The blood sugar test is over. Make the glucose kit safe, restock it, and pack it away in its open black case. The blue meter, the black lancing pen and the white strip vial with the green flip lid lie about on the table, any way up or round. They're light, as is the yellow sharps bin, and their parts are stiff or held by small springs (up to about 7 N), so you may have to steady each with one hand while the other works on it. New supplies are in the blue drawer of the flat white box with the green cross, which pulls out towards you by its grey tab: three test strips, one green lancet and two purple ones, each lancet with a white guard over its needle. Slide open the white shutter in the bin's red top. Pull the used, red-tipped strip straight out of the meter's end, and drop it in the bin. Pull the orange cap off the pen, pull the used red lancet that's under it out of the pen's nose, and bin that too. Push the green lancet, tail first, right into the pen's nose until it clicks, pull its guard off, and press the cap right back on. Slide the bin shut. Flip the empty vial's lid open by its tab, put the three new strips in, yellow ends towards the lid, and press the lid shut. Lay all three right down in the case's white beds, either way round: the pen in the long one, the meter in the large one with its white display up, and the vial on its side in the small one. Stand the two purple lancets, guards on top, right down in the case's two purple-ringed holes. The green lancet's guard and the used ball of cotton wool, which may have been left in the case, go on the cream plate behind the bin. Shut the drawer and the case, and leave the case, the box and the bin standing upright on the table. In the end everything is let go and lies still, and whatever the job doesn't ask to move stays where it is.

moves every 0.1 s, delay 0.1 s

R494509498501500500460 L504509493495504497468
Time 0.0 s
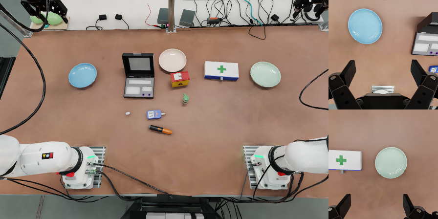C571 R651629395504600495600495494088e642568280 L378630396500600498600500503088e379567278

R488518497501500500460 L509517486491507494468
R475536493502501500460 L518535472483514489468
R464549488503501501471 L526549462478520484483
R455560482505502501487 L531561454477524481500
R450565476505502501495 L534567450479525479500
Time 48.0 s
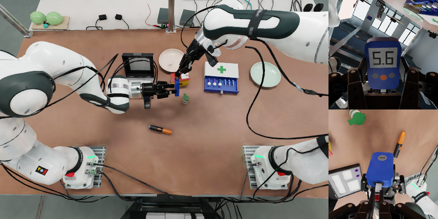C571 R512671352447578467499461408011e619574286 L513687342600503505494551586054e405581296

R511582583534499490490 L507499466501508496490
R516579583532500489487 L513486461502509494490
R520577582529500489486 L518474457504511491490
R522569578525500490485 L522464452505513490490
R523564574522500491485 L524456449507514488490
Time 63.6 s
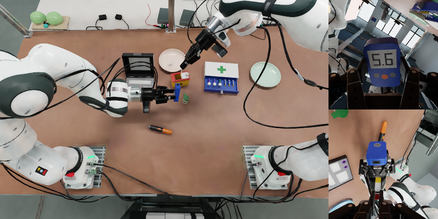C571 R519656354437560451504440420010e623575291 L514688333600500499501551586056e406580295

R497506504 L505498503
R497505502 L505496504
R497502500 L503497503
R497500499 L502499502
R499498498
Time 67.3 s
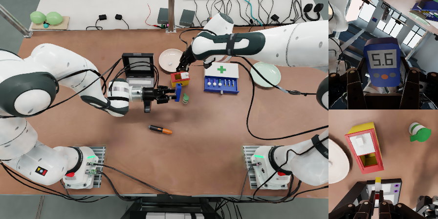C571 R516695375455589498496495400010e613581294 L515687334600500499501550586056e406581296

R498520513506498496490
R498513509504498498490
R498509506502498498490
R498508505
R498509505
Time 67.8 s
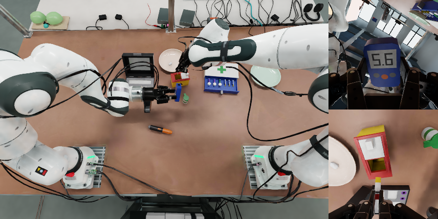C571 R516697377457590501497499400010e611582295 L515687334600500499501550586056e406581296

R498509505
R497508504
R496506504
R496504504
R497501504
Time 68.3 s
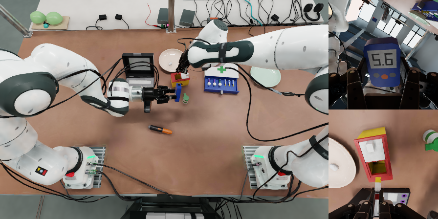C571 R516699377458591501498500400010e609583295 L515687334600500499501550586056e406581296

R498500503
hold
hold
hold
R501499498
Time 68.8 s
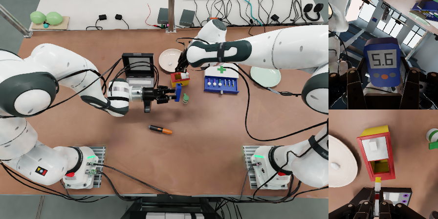C571 R515699378458591501498500400010e609584296 L515687334600500499501550586056e406580295

R501499498
R501499498
R501499498
R501499498
R501499498
R501499498
R501499498
R501499498
R501499498
R501499498
R502507498 L490504503502501506490
R504515499 L480507507503503512490
R504523499 L460512514506506523490
R503528500 L444514521508508530490
R501527503 L430514527510510537490
R499524504 L424514529511511540490
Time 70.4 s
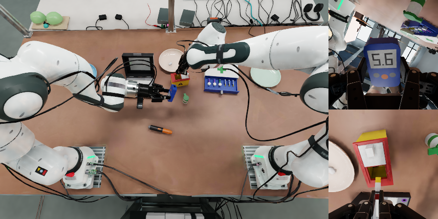C571 R517705377460591500499500400010e608585297 L501695339595530491496541591056e402576290

R497516504 L422516528510512541490
R496509504500502503490 L424518527510514541490
R495504503500502503490 L426522526509515541490
R495502503500502503490 L428525526508516541490
R495502503500502503515 L429527526506517541490
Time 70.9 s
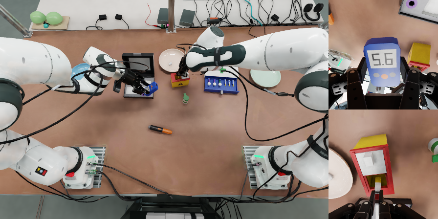C571 R518708377460592500499500400010e607587298 L469703350560578483497524597056e397570282

R495502503500502503515 L429528526505518541490
R495502503500502503515 L432529526503517539490
R496502502500501502506 L435531525501517537490
R498502501 L452540518498513528490
R498501501 L466547513497509521490
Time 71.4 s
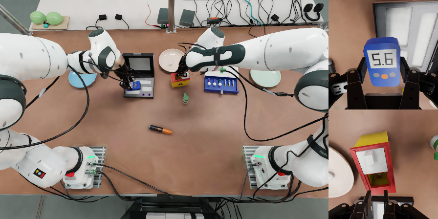C571 R517709378458591501498500400025e608587299 L443710359512598482511517598056e398572284

R499488501 L482546507497504513490
R499475501 L490541503497502509490
R494468494506490500525 L495529503498500505490
R490464485511480499525 L496517503498500504490e507510513
R486475476517469498523 L496510502498499503490
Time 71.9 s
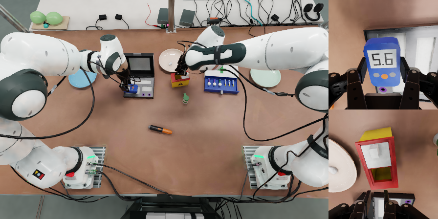C571 R514704379456590503504505400039e608586298 L439721361503598480513519597056e403577291

R486488470521462496511 L496506502499499503490
R488501468524459494500 L496506501498499503490
R490508468526458493500 L495507500498499503490
R490510469526458493500 L496507499498499502490
R489510470527458492500 L497506499
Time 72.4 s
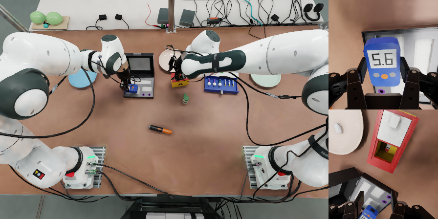C571 R505702369455589506551531420050e607585295 L439722361502598480513519597056e403577292

R487510471527458492500 L498504499
R485511472527458492500
R484512472526457492500
R483513473526457491500 L501498499
R483513473526457491500 L500498499
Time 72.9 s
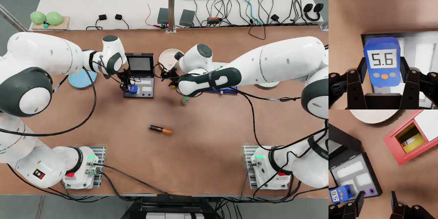C571 R496706357457589512586545476050e604585294 L439723361501598479512521597056e404578293

R482513473526458491500 L500498499
R482513474526458490500 L500498499
R483514475526458489500 L500498499
R483514476527458488500
R483513477527458488500
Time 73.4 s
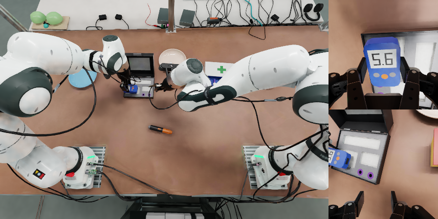C571 R488711347458589517587533537050e598588291 L439723361501598479512521597056e404578293

R482512479526459489500
R482511481525461489500
R484509486522466490500
R485508490519471491500
R489506495515478492500
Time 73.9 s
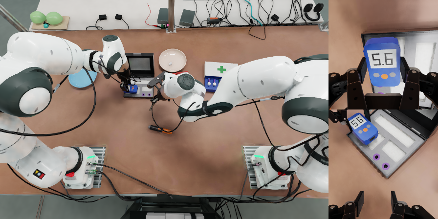C571 R482714338459589521565512575050e593589288 L439723361501598479512521597056e404578293

R492504499512484494500
R496502503509490495500
R499501505507494496500
R500501506505497497500
R501501506505498497500
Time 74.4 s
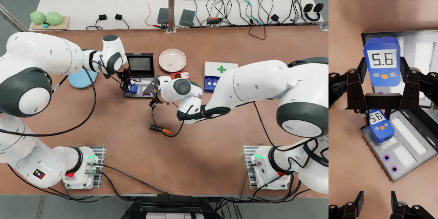C571 R480715337459588522556505583050e591591287 L439723361501598479512521597056e404578293

R502501505504498497500
R502501505504498498500 L499501498
R501501503503499498500 L499501498
R501501502 L499501498
hold
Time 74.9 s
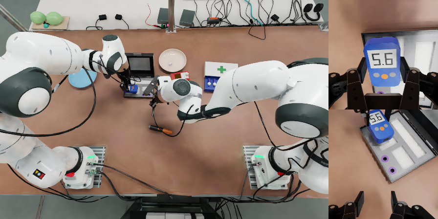C571 R480715338460588525554501584050e590591286 L439723361501598479512521597056e404578293

hold
hold
hold
hold
hold
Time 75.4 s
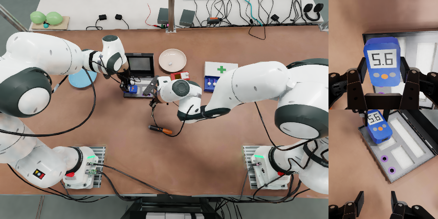C571 R480715338461588525555501584050e590591286 L438723361501598478512521597056e404578293

L501505501
L502510502
L502515502500500499490
L502520503
L502523505
L503525506
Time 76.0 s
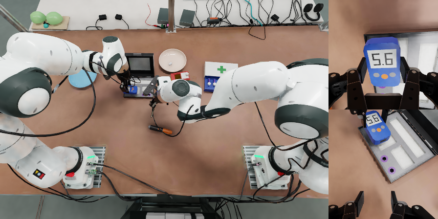C571 R480715338461588525555501584050e590591286 L438725360500598478512521597056e404578293

L503522506
L504517506
L504513507
L504510508
L506509510
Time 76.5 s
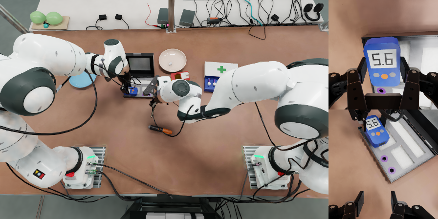C571 R480715338461588525555501584050e590591286 L438727359500598478512521597056e405580294

L508509512
L511509513
L512508514
L513508514
L513508514
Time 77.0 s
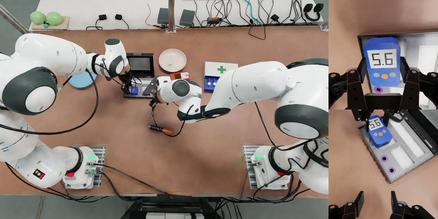C571 R480715338461588525555501584050e590591286 L439728361500598479513520597056e406580295

L510508511
L508507509
L506507506
L506506505
L506506505
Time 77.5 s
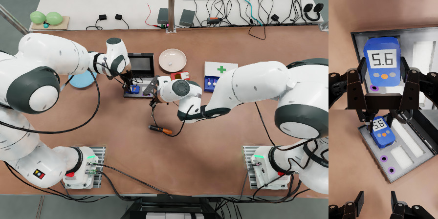C571 R480715338461588525555501584050e590591286 L441728363501598480513520597056e406582296

L506506505
L505506504
L503505503
L503503503
L503503503
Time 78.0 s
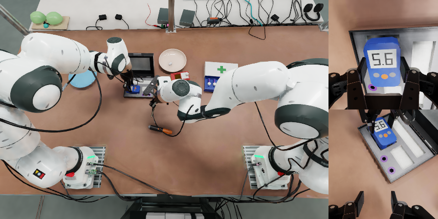C571 R480715338461588525555501584050e590591286 L441729364501598478512522597056e407582297

L503503502
L503503502
L503503502
R505496496495503503500 L501501501500500500514
R509492493491506507500 L500498500500500500513
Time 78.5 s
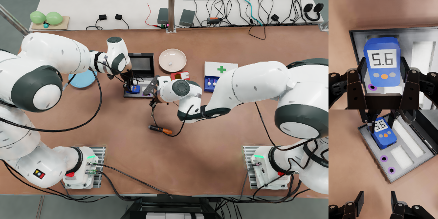C571 R480715338461589525555501584050e592591288 L441729364501597478512522597056e407583298

R520484488481513512500 L500498500500500500513
R531476483473518515500 L500498499501501500510
R543468478468522515500 L498499498
R539470483476516510500 L497499497
R544470481476517508500 L497499497
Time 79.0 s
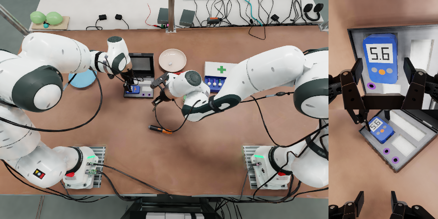C571 R487708333449586507567535565050e605588297 L442728364502597478512522597069e407583298

R534480482483512505500 L497499497
R543477474476516503500 L497487497
R552473472472520500500 L497476497
R546477478476517499500 L497476497
R560472479478520493500 L501464490501510498494
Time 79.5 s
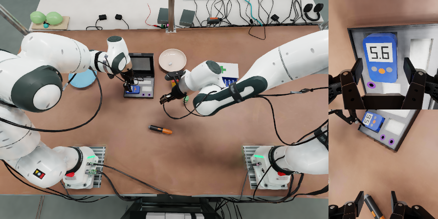C571 R501697326444582490576556534050e628581300 L443726364502598478512521597068e406581296

R567471478478523488500 L504455483501518497494
R558478479483519487500 L502462482501517498494
R558479484490518484500 L505472473503526497500
R553492487495517481500 L500484476503520498500
R551492487496517480500 L504492470503529497500
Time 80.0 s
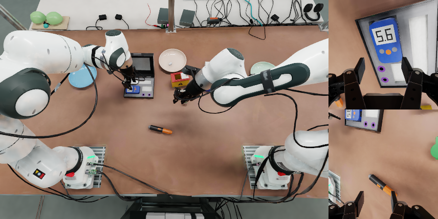C571 R520685319451586483586550507050e643572287 L447717360503598478536519591062e404577291

R551496491498518478500 L500495478503522498500
R557494493501519474500 L505496475505529496500
R546497499502515478500 L501496481505522498500
R552489500504517475500 L505496476506529496500
R547486500505515476500 L508495471506536495500
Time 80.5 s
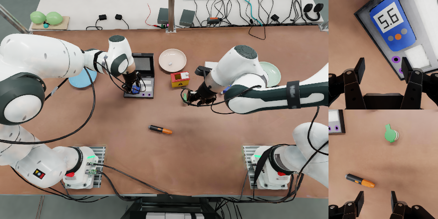C571 R538683316475596490597524491050e648566272 L451717353502598479560515578062e403575288

R544481499507515476500 L512495466507543494500
R529479498506511483500 L513495462507546494500
R518480499505508488500 L513495461507548494500
R507485500502505494500 L513495462507549494500
R501489501501503498500 L513496463507549494500
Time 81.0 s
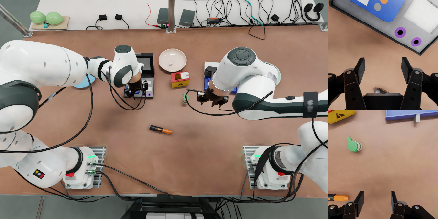C571 R552680315500600500598500478050e652565267 L459719341502598482594504534062e404573284

R497491502 L512496464508549494500
R496492502 L512496464508549495500
R495492501 L512496464508549495500
R494492500 L513496464507549496500
R495492500 L513496465507549496500
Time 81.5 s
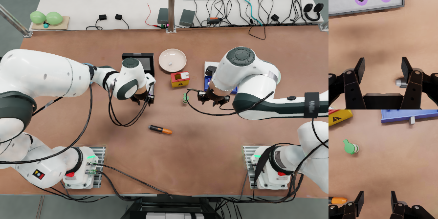C571 R552679316500600500597500477050e652565267 L468720328501599486596495474062e405572280

R496494499 L513496466507549496500
R497496498 L513496466507549496500
R499499498 L513496466507549496500
R499500497 L513496466508549497500
R499501497 L514496467508549497500
